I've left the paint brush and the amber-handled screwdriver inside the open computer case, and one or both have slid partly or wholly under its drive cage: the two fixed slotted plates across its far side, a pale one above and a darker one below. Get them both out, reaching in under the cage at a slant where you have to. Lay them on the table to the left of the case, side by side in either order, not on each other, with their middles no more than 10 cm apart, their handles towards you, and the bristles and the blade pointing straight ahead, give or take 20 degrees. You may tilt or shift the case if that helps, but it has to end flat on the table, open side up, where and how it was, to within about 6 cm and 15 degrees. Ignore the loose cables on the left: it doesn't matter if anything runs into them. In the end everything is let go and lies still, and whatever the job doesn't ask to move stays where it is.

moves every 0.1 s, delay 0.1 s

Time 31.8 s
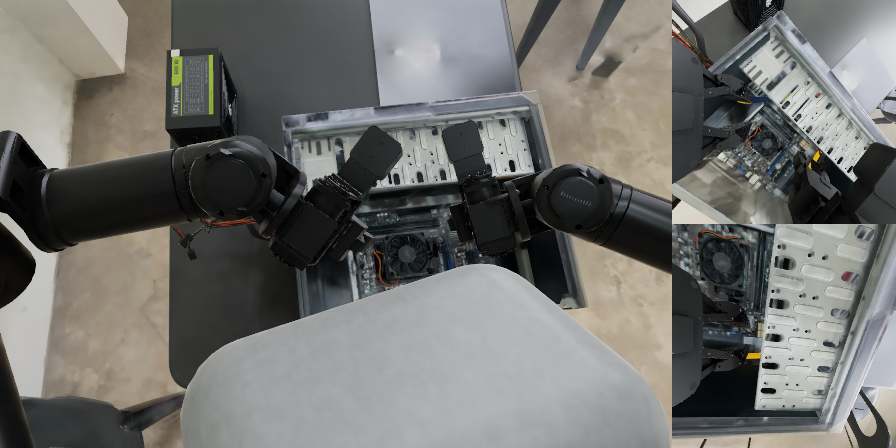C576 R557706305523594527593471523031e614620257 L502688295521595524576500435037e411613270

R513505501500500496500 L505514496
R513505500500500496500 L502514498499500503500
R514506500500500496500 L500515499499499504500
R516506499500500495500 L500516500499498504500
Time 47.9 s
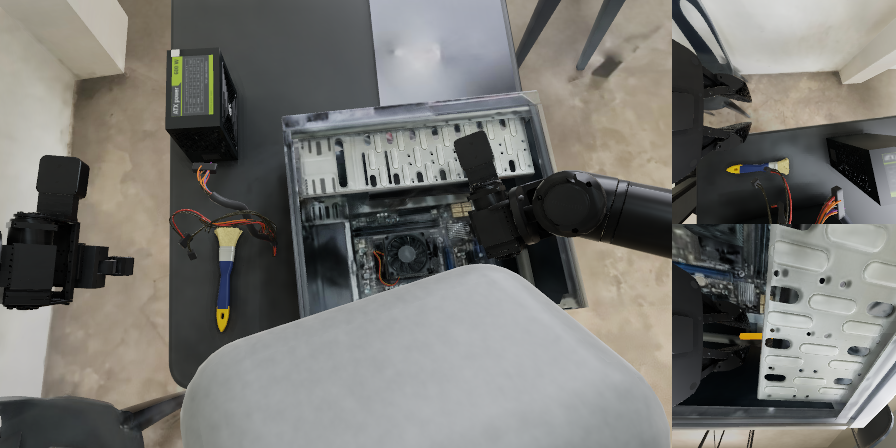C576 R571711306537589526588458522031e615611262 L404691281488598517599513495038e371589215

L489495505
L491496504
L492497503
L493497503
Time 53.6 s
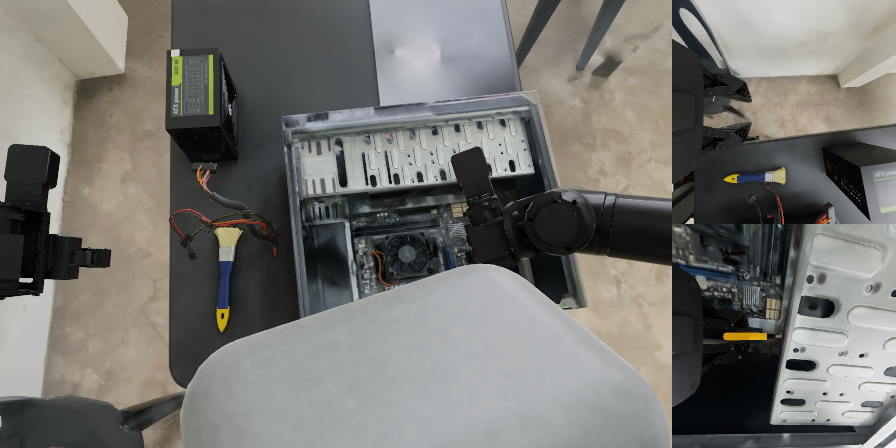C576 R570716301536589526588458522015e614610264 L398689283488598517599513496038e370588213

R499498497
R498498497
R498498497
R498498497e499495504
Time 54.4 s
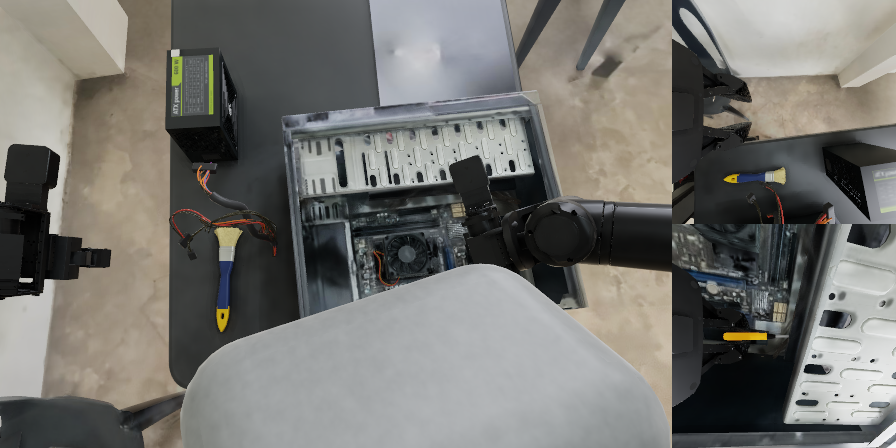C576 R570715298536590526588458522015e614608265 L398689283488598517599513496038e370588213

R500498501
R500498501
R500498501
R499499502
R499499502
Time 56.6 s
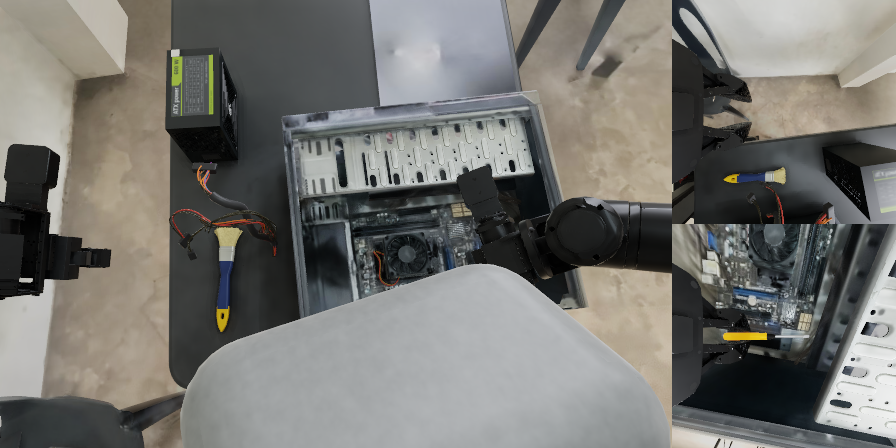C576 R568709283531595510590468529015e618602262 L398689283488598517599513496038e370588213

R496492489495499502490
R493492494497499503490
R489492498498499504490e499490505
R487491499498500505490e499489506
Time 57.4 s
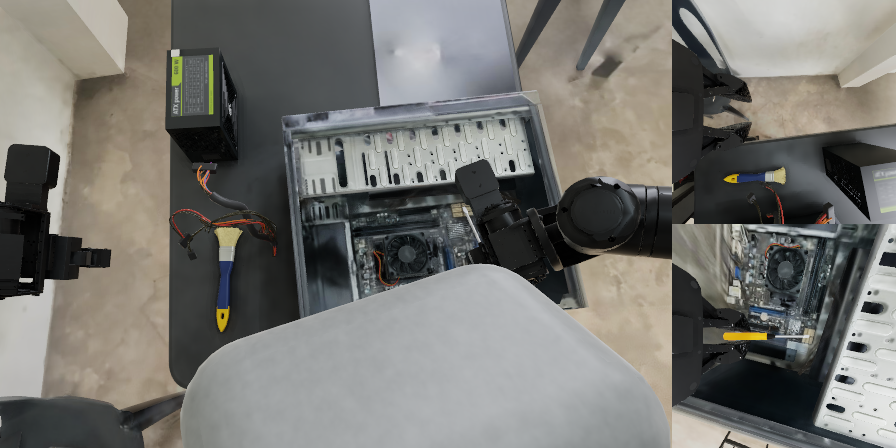C576 R560702280520598502592480533015e618597264 L398689283488598517599513496038e370588213

R489492500498500504490
R488493499498499503490
R487493501
R486493501499498502490
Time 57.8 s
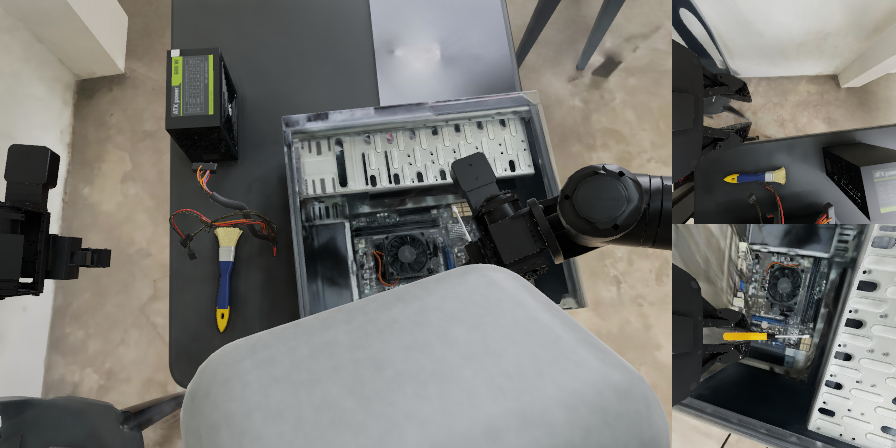C576 R556700280517599500593484534015e618596265 L398689283488598517599513496038e370588213

R485493501498498503490
R485493501498499503490
R486493502499499503490
R486494501499499503490e493493509
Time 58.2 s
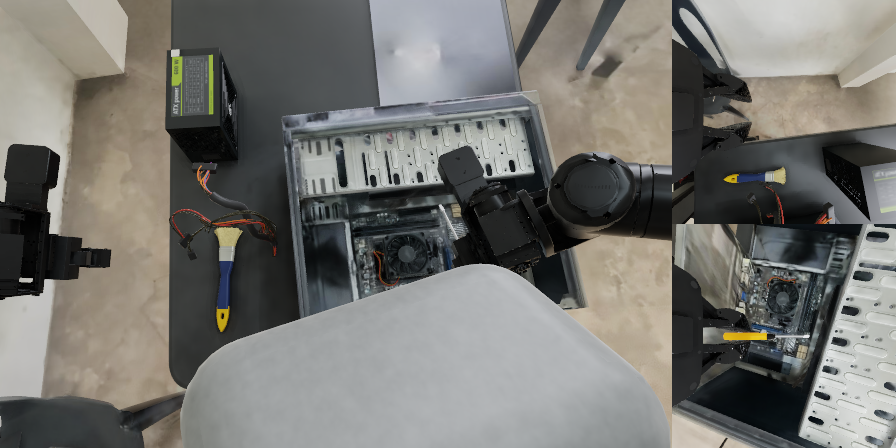C576 R550697280513599498593489536015e615596268 L398689283488598517599513496038e370588213

R486494501498498503490e492492510
R492496501
R492496500
R489495498498499500490
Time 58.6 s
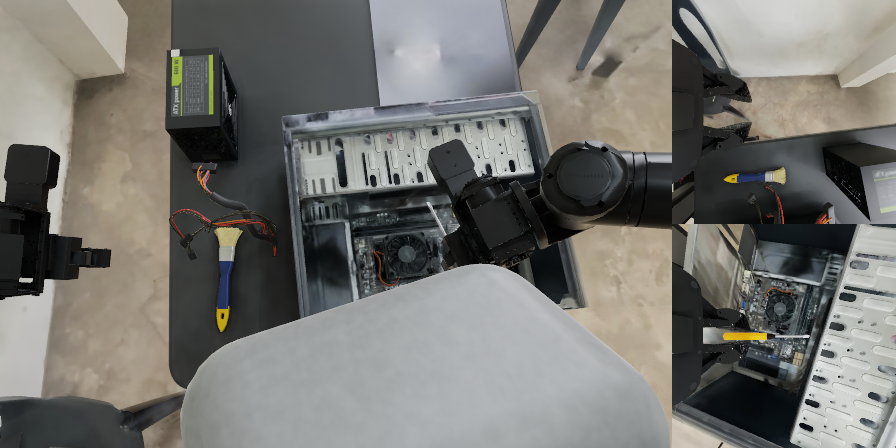C576 R546695280511599497592491537015e613594271 L398689283488598517599513496038e370588213

R486493498498498501490
R486493500499498501490
R486493499499498501490
R486494500499498501490
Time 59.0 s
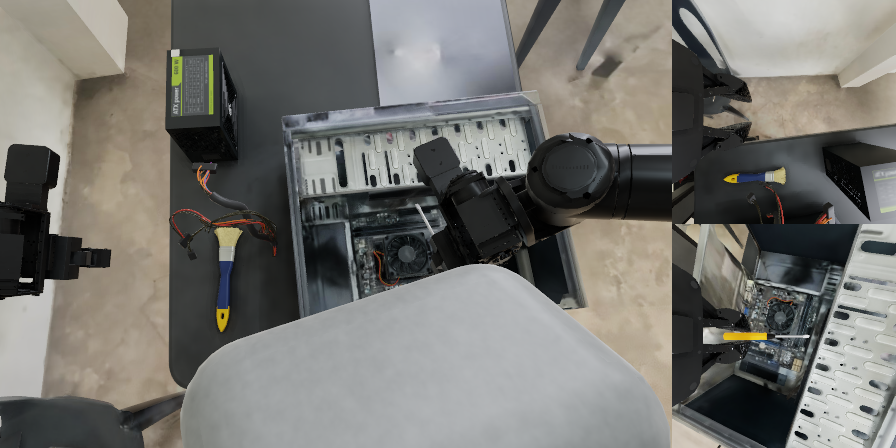C576 R540692279510599494591493540015e609593274 L398689283488598517599513496038e370588213

R486494500499498501490e489493511
R486493500498498501490e488491511
R492496500
R492496499
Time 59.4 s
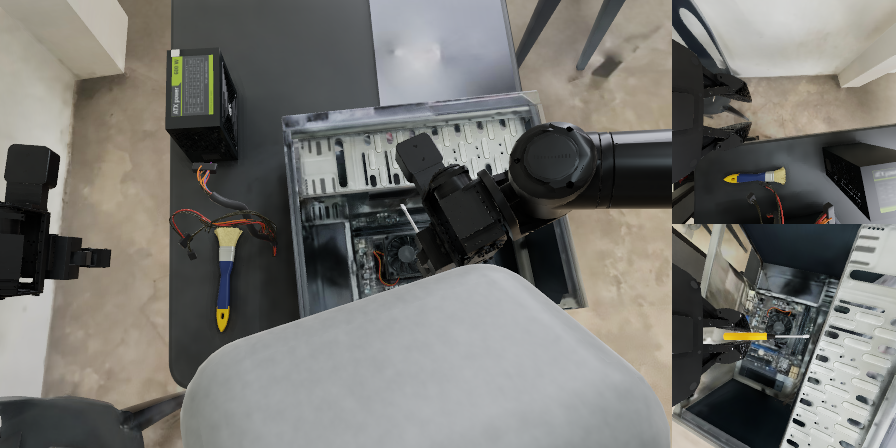C576 R536690280509599493591495542015e606591278 L398689283488598517599513496038e370588213

R489495496499498501490
R486493497499497502490
R486493497499497501490
R486493498499498501490e488492509
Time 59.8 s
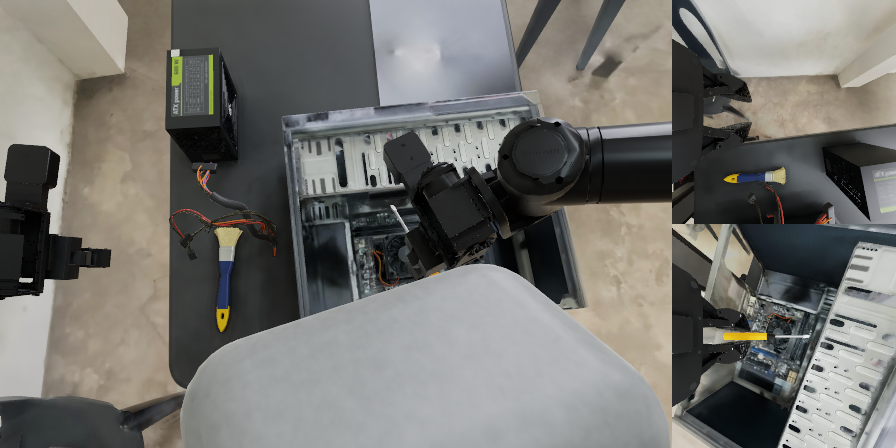C576 R531688278508599492589496545015e602590280 L398689283488598517599513496038e370588213

R486493498499498501490e488491509
R487494499499498501490
R487494498498498501490
R491496499
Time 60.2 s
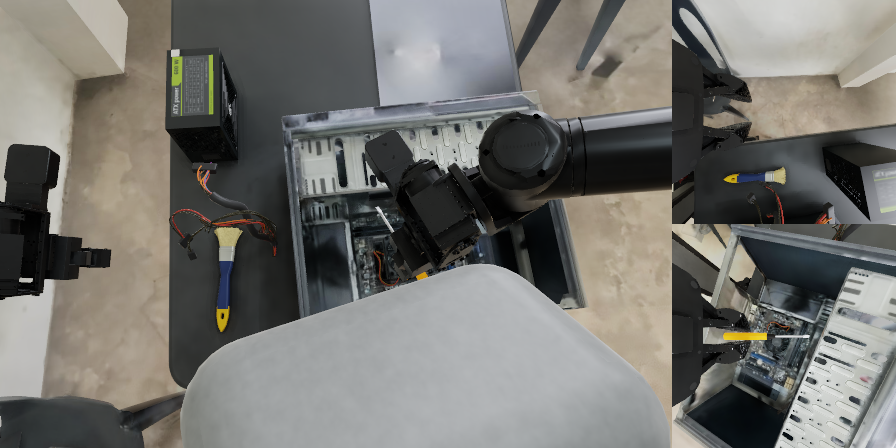C576 R526685278507599490588498547015e598589283 L398689283488598517599513496038e370588213

R491495499
R489493497500499502490
R486491497500498502490
R486491496499498502490e492492505
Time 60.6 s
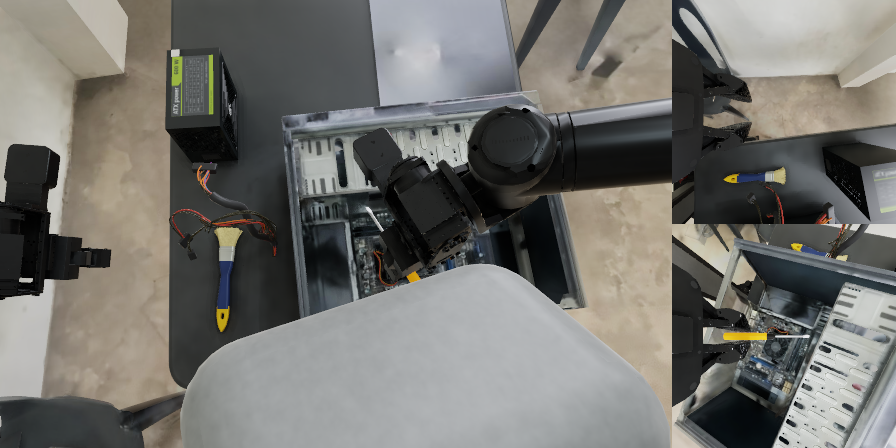C576 R522683277506599490587500548015e596588285 L398689283488598517599513496038e370588213

R487492497500498502490
R488492498
R488492495499499502490
R487491496499498503490
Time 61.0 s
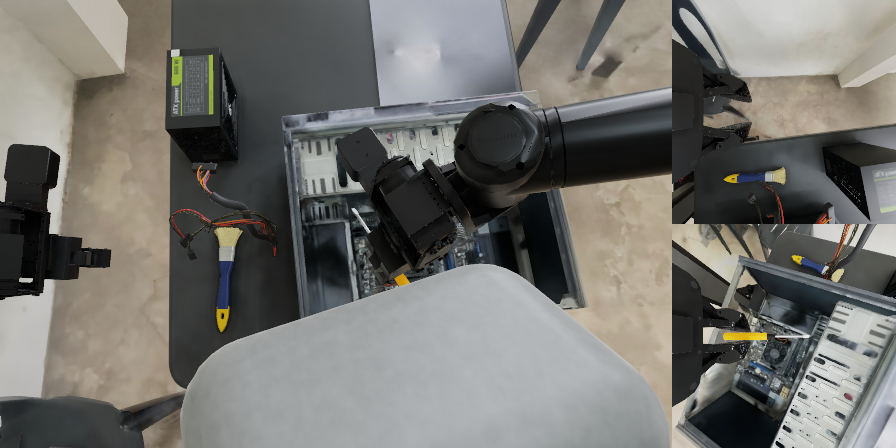C576 R517680276504599490587502550015e593586286 L398689283488598517599513496038e370588213

R492494497
R491494497501500501490
R488493496502502502490
R486492495503502503490
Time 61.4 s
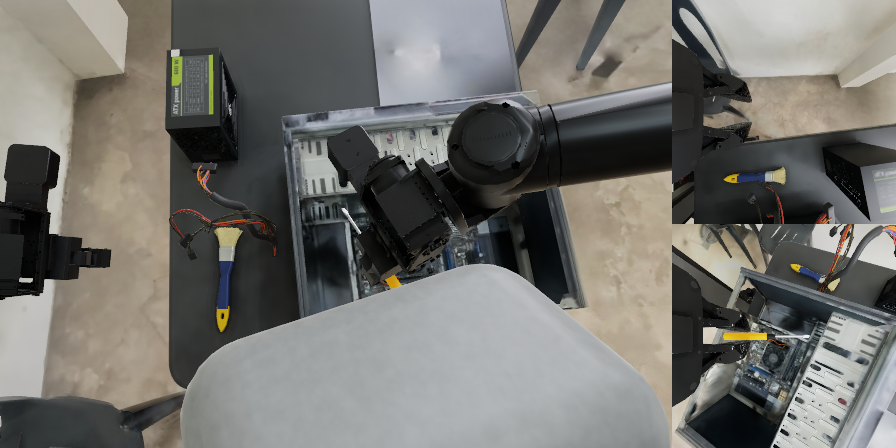C576 R513677275501600492587503549015e591585287 L398689283488598517599513496038e370588213

R487492496503502503490
R487492496503501502490
R487492496503501502490
R487492495502502503490
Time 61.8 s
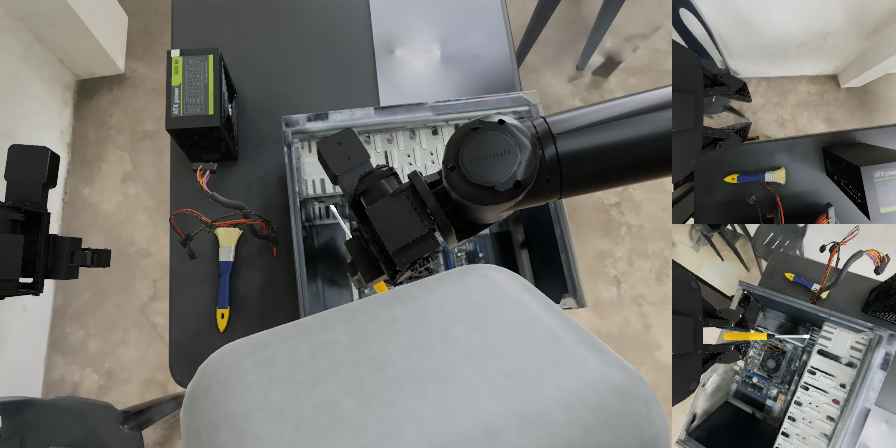C576 R508675274498600496588504547015e590585288 L398689283488598517599513496038e370588213

R487492496502502503490
R492495497e495494502
R491496497502501501490e493495503
R489496498502502501490
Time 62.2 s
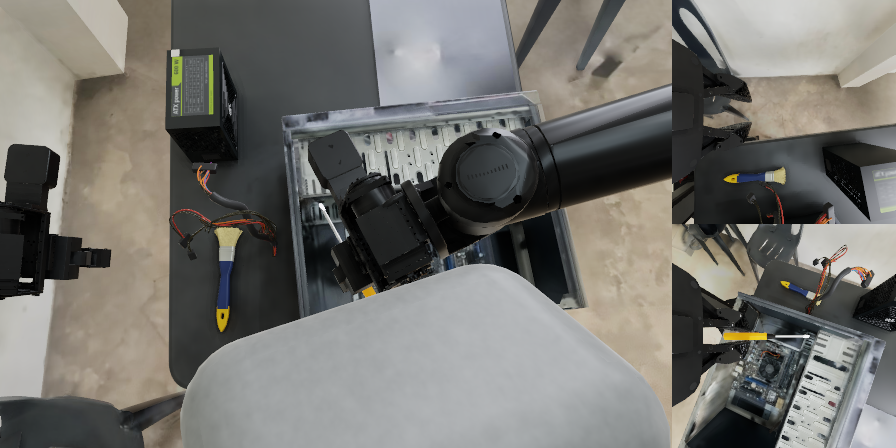C576 R503672274495600499590505544015e588584289 L398689283488598517599513496038e370588213

R486496496502502501490
R485496497502502502490
R485496495502502502490
R486495496502502502490
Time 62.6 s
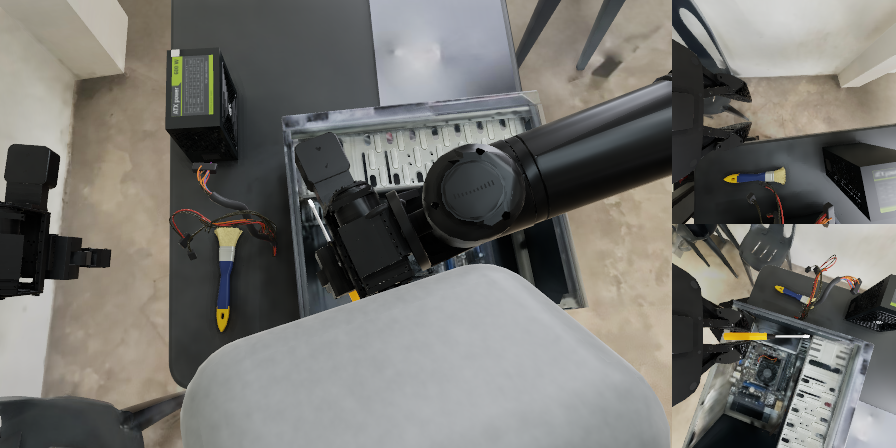C576 R498671273493600503591505540015e584584290 L398689283488598517599513496038e370588213

R486495496502502501490
R486496497502502501490
R485499496501502502490
R485501496
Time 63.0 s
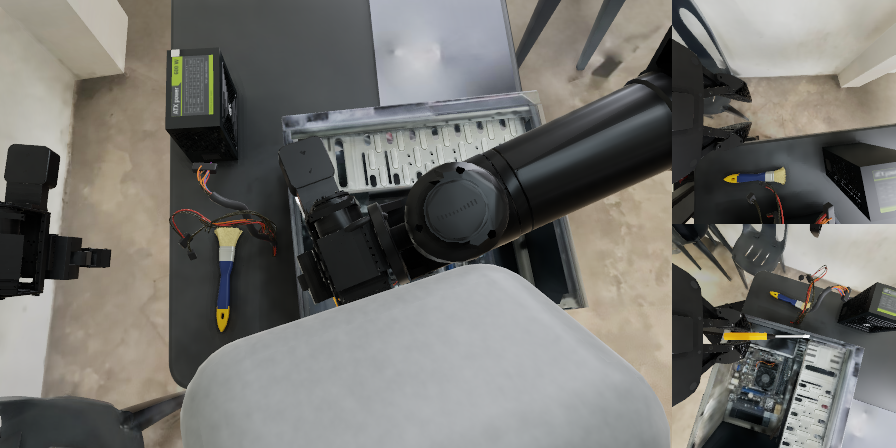C576 R492669273492599507593505537015e579584291 L398689283488598517599513496038e370588213

R485501496500501501490
R485501498500502500490
R485502498500502500490
R484502497500502501490
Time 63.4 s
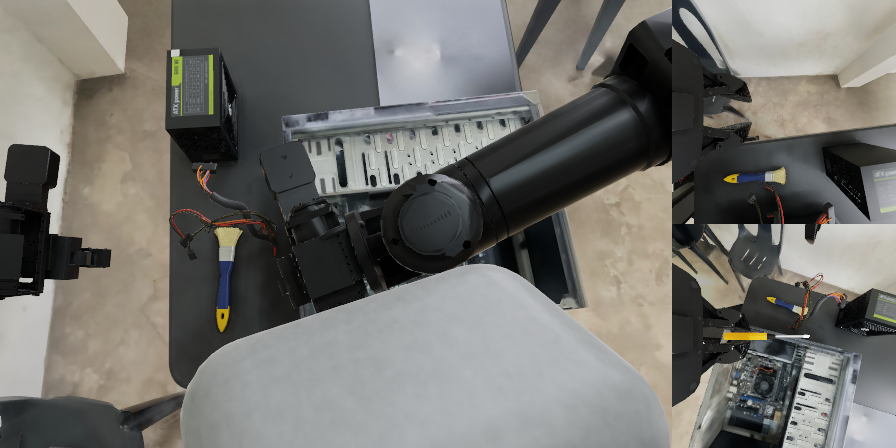C576 R486670272491599507593506535015e573586293 L398689283488598517599513496038e370588213

R485501497500502501490
R485501497500502501490
R490501498
R491504498500501501490
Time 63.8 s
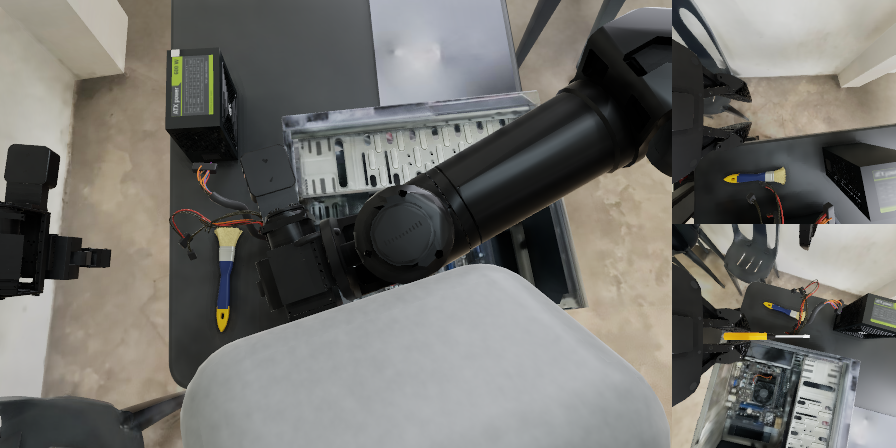C576 R481670271490599508594507533015e567587293 L398689283488598517599513496038e370588213

R489506499
R487509498500502501490
R487509498
R488509497500502501490
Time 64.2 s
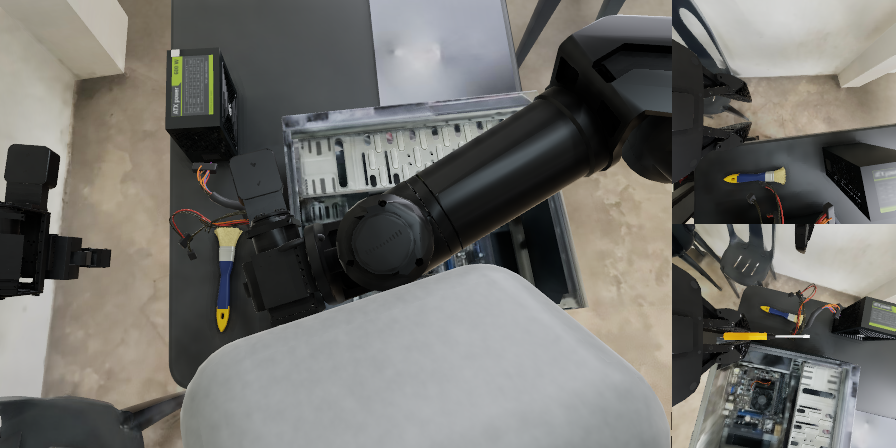C576 R476673271489599509595507530015e563589294 L398689283488598517599513496038e370588213

R487509498
R487509497499502501490
R488508498
R490510498500501501490
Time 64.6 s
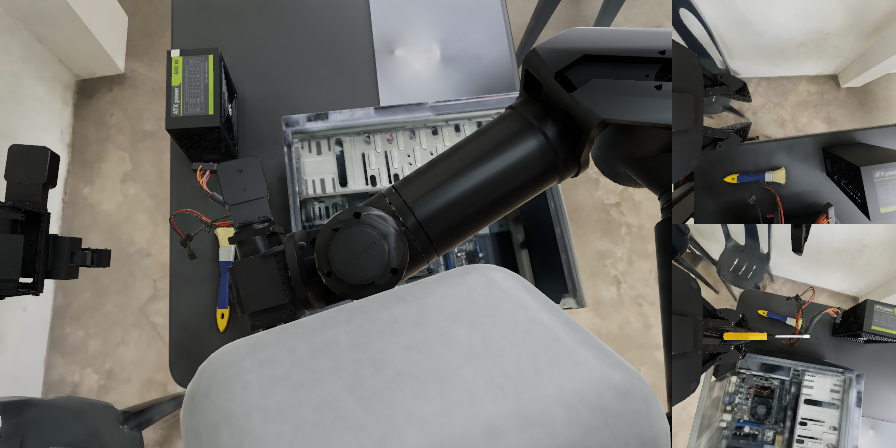C576 R471676271488599509596509528015e558592293 L398689283488598517599513496038e370588213

R492513499500502501490
R493515498
R493514499500501501490
R492514499
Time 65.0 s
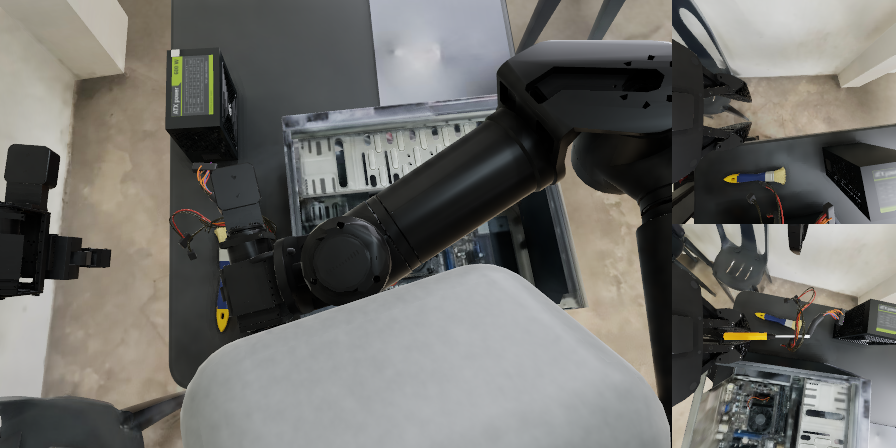C576 R468680271487599510596510526015e555595293 L398689283488598517599513496038e370588213

R493514499500501501490e495515497
R493514499500502501490e496516497
R493514498
R495509498
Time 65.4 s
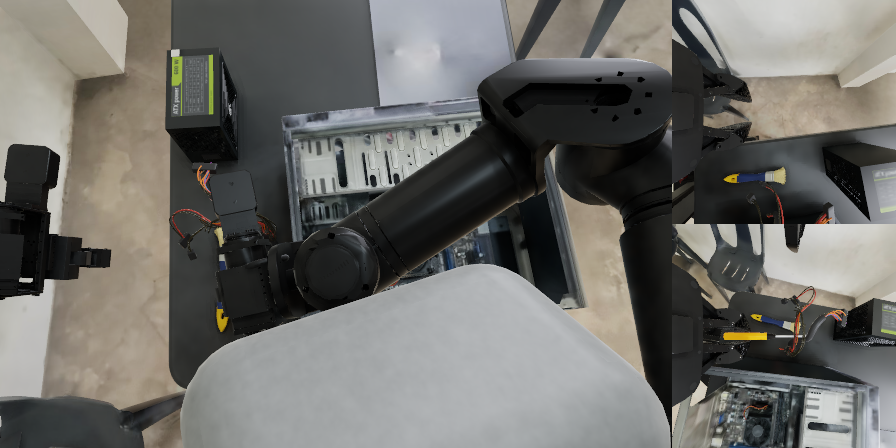C576 R465685271486598511596511524015e553599292 L398689283488598517599513496038e370588213

R496510499500501501490
R495512499500501502490
R495515498
R494515499500501502490e500518495
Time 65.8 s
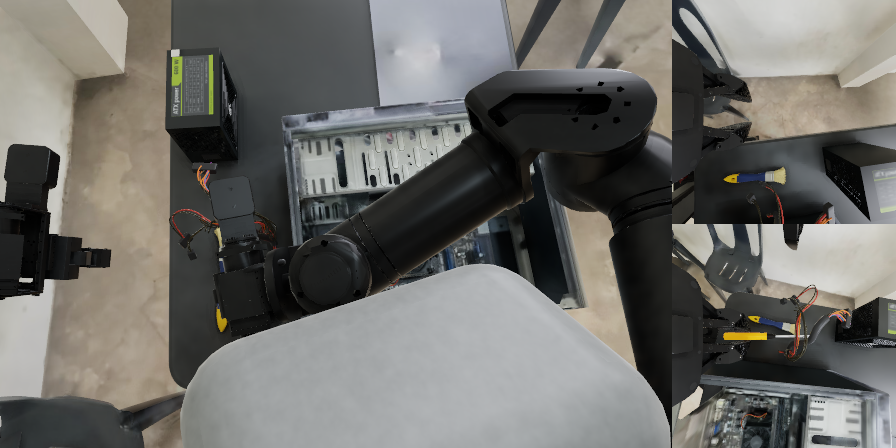C576 R463690271484598512596512523015e552603291 L398689283488598517599513496038e370588213

R494515499e502521494
R495516497498501501490
R493514499499501502490
R493514500
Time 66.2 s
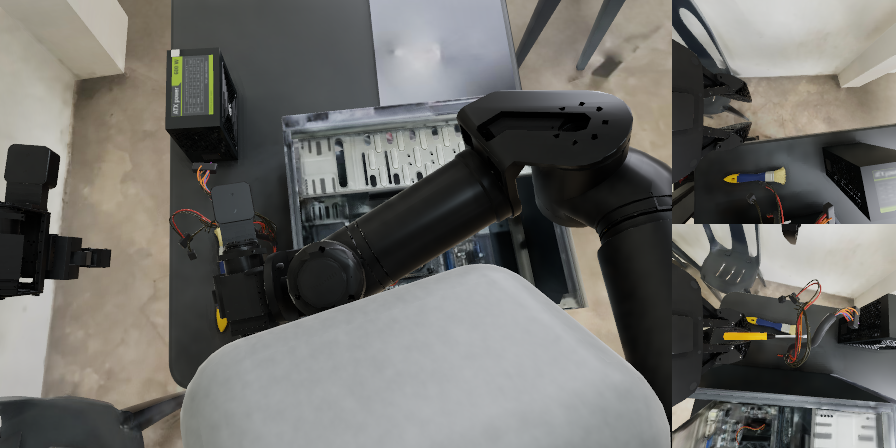C576 R460695272482598512596515522015e551608289 L398689283488598517599513496038e370588213

R497510498
R498510499500501501490e503518493
R497513499e504522491
R497517497499503501490
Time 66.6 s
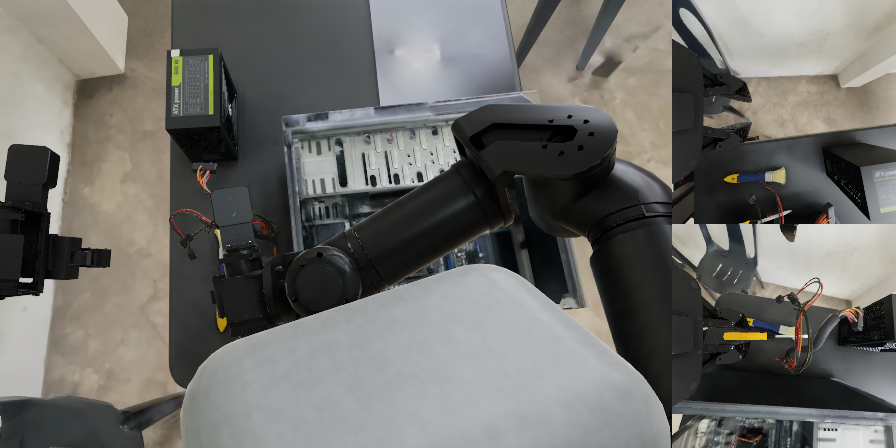C576 R459700272481597513596516521015e551613287 L398689283488598517599513496038e370588213

R496515498
R496515497499502501490
R496515498e500518490
R496516498500502500490e500520489
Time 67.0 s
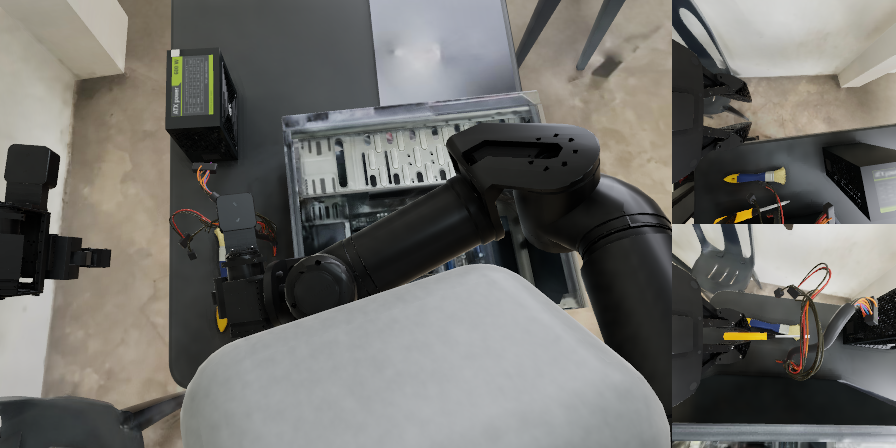C576 R457705272480597514597517518015e551618285 L398689283488598517599513496038e370588213

R497516497500503501490
R498509498
R502508497499501498490
R503509497500501497490
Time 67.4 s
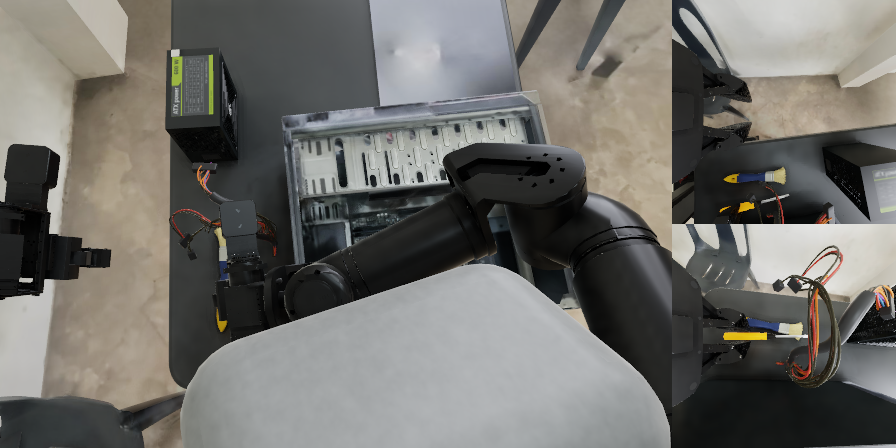C576 R457709272481597515597517515015e550623282 L398689283488598517599513496038e370588213

R504511496500502497490e498514490
R505510496500502497490e500516489
R504509495499502497490
R503507497500501497490
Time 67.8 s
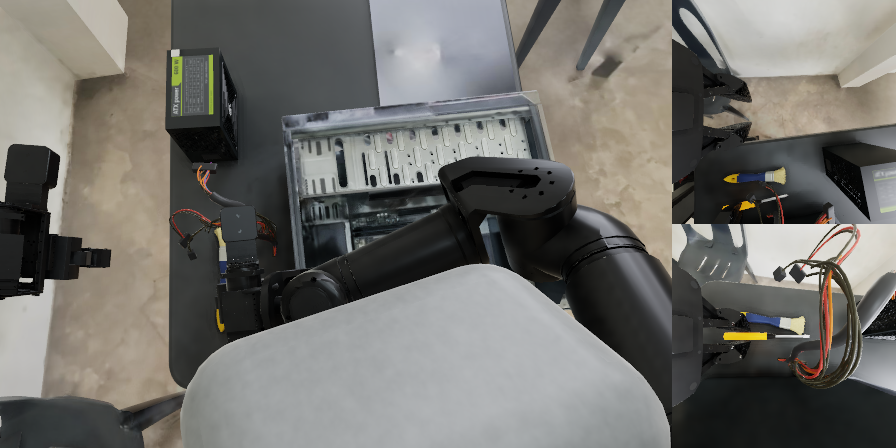C576 R459713271486598516598512513015e549627279 L398689283488598517599513496038e370588213

R502507497500501498490
R502507497500501498490
R503506497500501498490
R502505497500501498490e500508494
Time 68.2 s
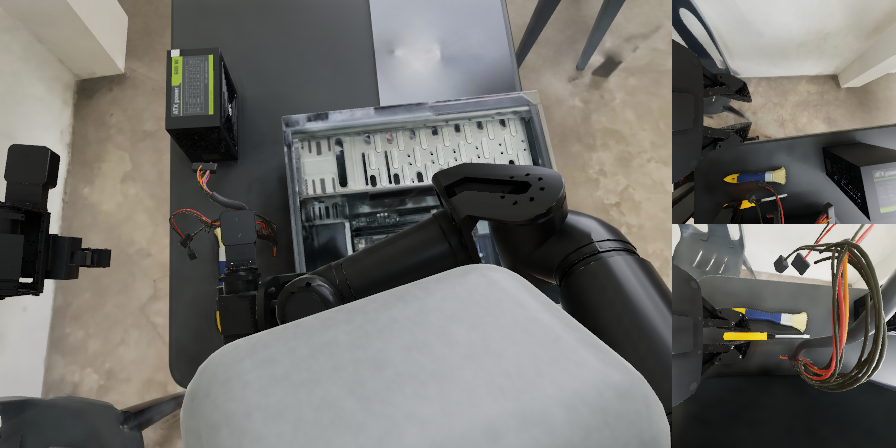C576 R459715271489598516599509512015e548628278 L398689283488598517599513496038e370588213

R502505498e501508494
R500504497499501499490
R501504498500501498490
R501504497500501498490
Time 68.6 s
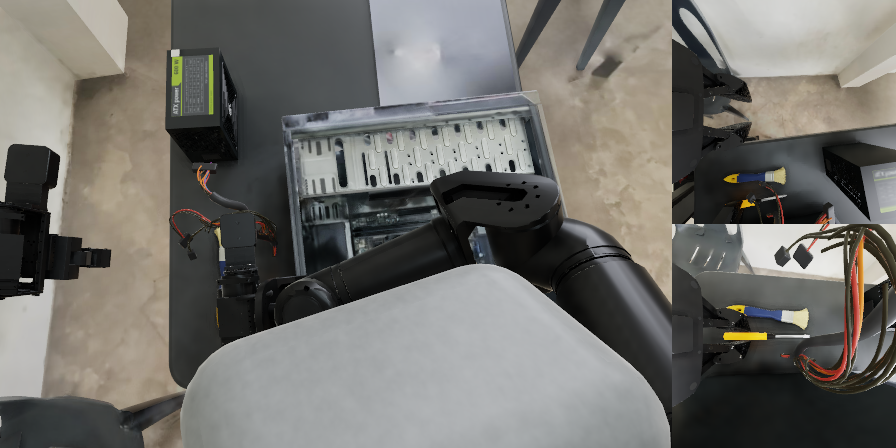C576 R460717270492598517599507510015e547630276 L398689283488598517599513496038e370588213

R501505497500501498490
R502506497500501497490
R501505496
R500505495499501498490
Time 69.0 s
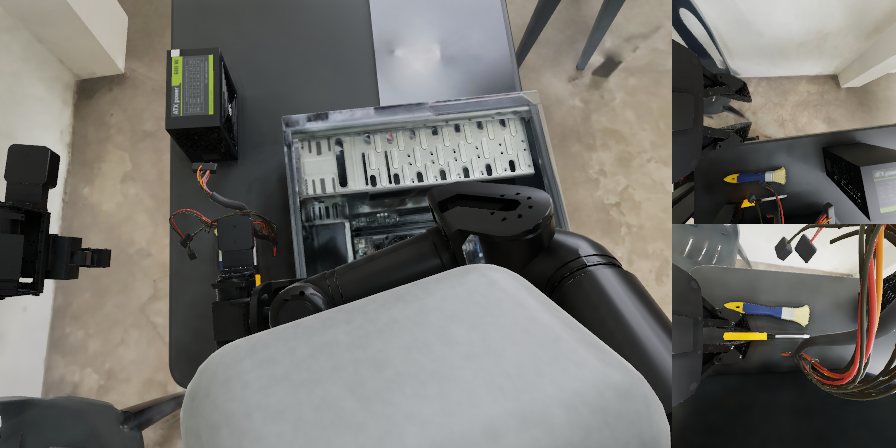C576 R461718270495598518600503509015e547634273 L398689283488598517599513496038e370588213

R501504497500501497490e500517483
R500505495499502498490
R499503496
R499502497
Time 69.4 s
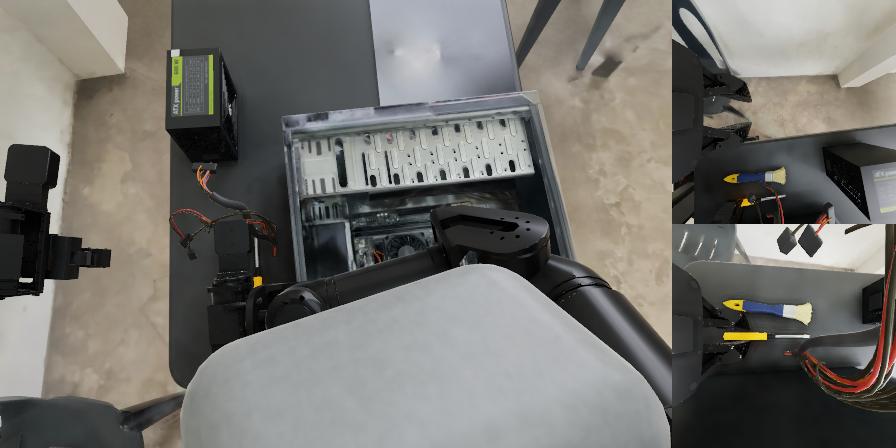C576 R461720269498598518600500508015e547639268 L398689283488598517599513496038e370588213

hold
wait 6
R500500500500499500518
R500500500500500500518
R500500500500500500516
